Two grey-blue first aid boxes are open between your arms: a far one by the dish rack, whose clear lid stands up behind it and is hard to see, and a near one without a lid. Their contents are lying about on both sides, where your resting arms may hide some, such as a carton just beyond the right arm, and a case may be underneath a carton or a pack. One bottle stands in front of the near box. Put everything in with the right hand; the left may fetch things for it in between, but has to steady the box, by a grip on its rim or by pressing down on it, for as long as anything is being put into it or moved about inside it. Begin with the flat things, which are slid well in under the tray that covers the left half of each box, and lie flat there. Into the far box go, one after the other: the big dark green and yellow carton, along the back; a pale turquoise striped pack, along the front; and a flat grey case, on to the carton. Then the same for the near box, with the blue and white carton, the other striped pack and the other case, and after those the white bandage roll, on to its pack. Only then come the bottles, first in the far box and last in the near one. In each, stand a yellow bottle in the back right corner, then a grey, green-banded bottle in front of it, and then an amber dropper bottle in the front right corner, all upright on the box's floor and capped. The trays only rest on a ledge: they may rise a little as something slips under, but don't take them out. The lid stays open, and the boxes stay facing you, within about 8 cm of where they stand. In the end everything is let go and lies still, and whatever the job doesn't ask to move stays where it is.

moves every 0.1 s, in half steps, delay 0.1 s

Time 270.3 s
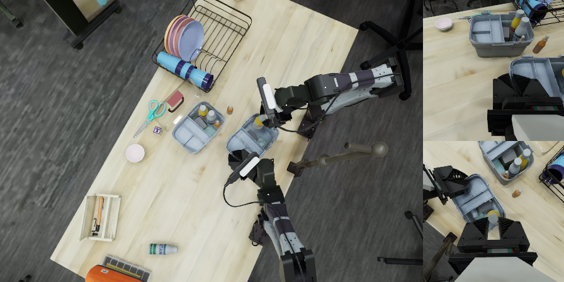C579 R542771324447584487477501597025 L512790296440551561571500570005

R486532502499498508490
R486528499499496508490
R487526500500496506490
R490524501500496506490
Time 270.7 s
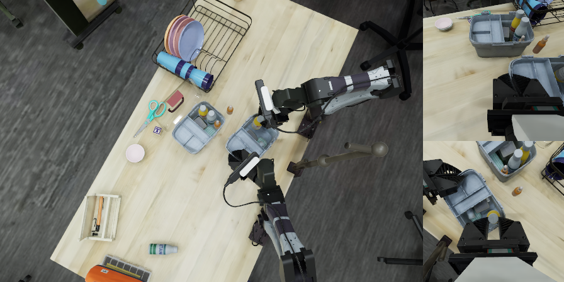C579 R541777325447584487478501597025 L512790296440551561571500570005

R492522499500496506490
R492522499500496506490
R493522501
R497516503500498503490
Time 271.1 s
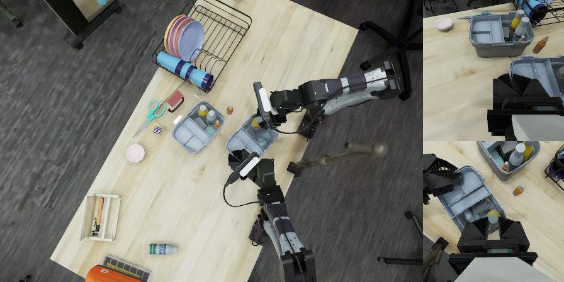C579 R540783325446583487477501597025 L512790296440551561571500570005

R501514502
R503506500
R504502502
R504502502
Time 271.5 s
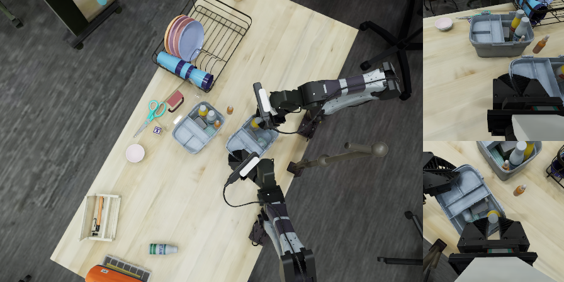C579 R540785325445583486477501597025 L512790296440551561571500570005

hold
R504502502
R504502502
hold
hold
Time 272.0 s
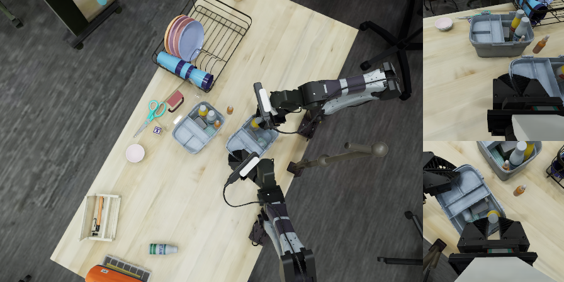C579 R540785325445582486477501597025 L512790296440551561571500570005

hold
hold
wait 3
R503502500500500497514
R503502500500500497512
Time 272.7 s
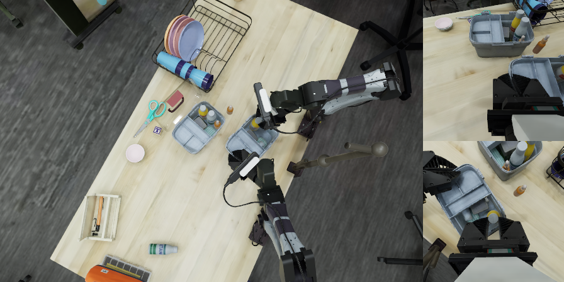C579 R540785325445582485476501597025 L512790296440551561571500570005

R503502500500500497510
hold
hold
hold
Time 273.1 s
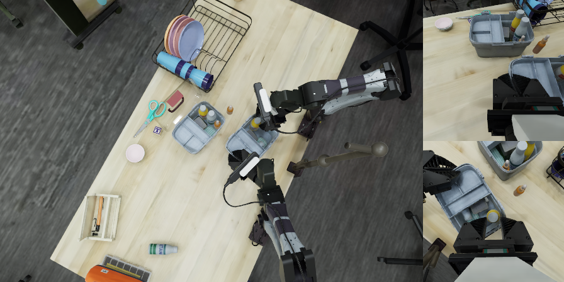C579 R541785325445583486476501597036 L512790296440551561571500570005

R507492499500500494500
R514484501502500490500
R508460501500500494500
R500440500
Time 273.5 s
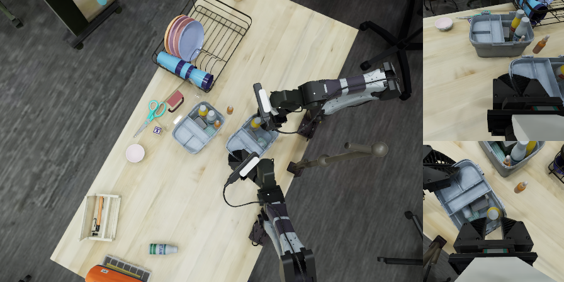C579 R542785326449585486476502597036 L512790296440551561571500570005

R492440499500502506500
R489450496500500506500
R493474498
R496484501
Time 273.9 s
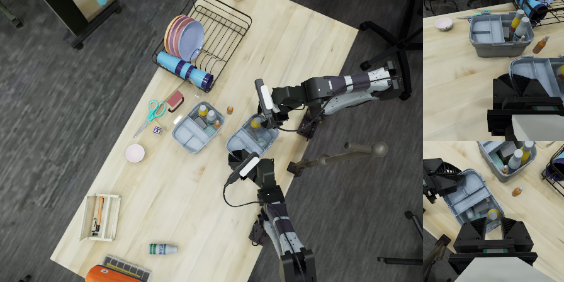C579 R541777326446583486476501597036 L512790296440551561571500570005

R497490500
R496488498
R493488498
R492486499
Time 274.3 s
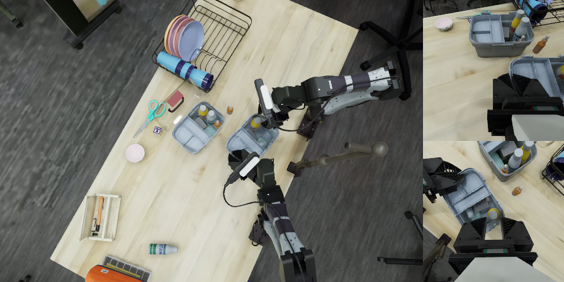C579 R541777326447584486476501597036 L512790296440551561571500570005

R493488501
R494492500
hold
hold
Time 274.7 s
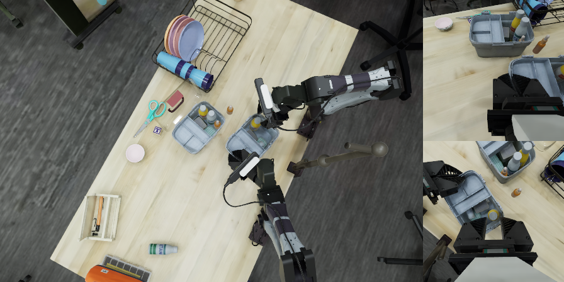C579 R541775326446583486476501597036 L512790296440551561571500570005

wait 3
R492490494500496500500 L497500497498500501540
R484480487500494500500 L497500497498500501540
R451462471498486501500 L499498490492500499540
R427450457500478503500 L504496483486500499531
R395452442500470503500 L504470486487500498524
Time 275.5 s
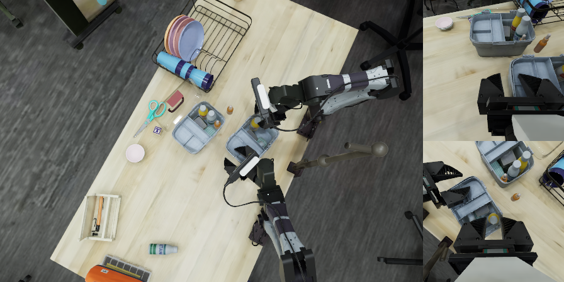C579 R535771324446583485474501597036 L512790295439552560571502570057

R379456430498464501500 L504446489490502498509
R369468420497462500500 L494438481493504498500
R365476416499462498500 L488444468493506495500
R378484422499466498500 L468472438491502492500
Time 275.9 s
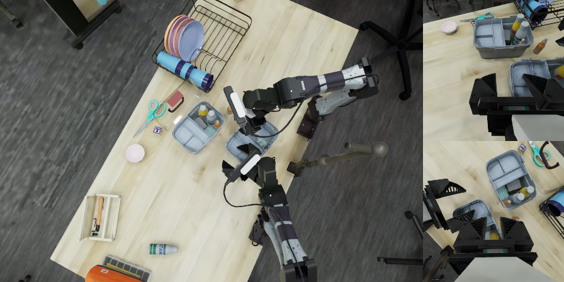C579 R514764315450584479461500592036 L512782293439554558571504571073

R394488428499470498500 L453492417489498491500
R419494443499476496500 L440504402489494491500
R436496450498480494500 L437506401492494491500
R458500463499484496500 L431508401495490494500
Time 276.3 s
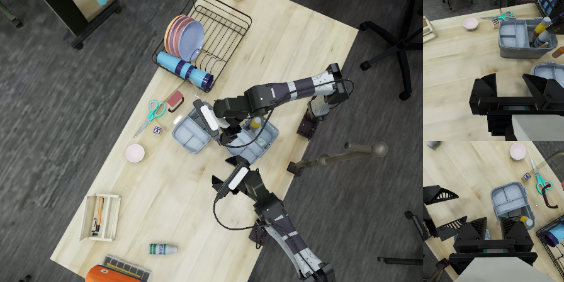C579 R493760305451583473451499587036 L499779277433557548561505579073

R472504471497488497500 L427506402496490495500
R493510480499490496500 L420502400499486498500
R503512485498492494500 L410500398500484500500
R507514486498492494500 L402488397504482505500
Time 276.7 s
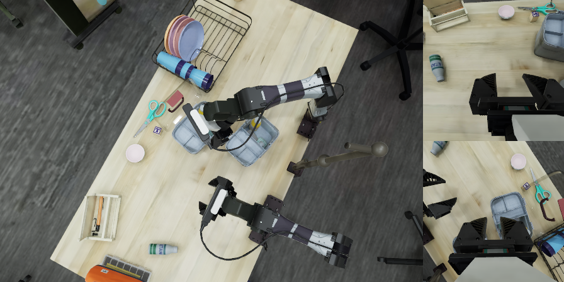C579 R487759302451582471448499585036 L484784253429564529542506591073

R510514487498494494500 L389472395506480513500
R508514488498494494500 L382462390507478518500
R508514488498494494500 L380460387507476520500
R507514489499494496500 L386464392507480520500
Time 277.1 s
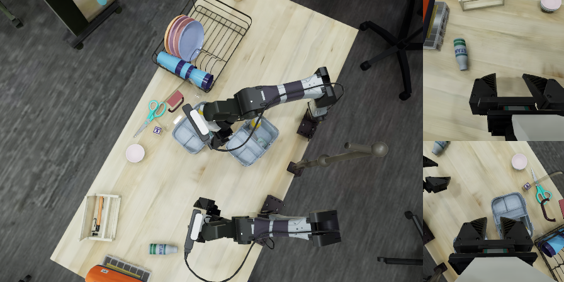C579 R487759301452582470447500585036 L470791230430570513522504597073

R505510493 L397470398506482519500
R505506496 L406472409504486517500
R503504500 L412472415504488517500
R503504500 L419472424504492517500
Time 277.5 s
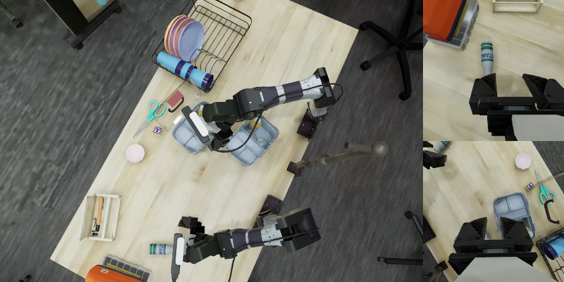C579 R488760300454583469445501584036 L457793212429570503507502600073

R501504502 L429478432503492516500
R501504502 L447478453503496513500
R501504502 L460478471503500513500
R501504502 L471474488503502513500
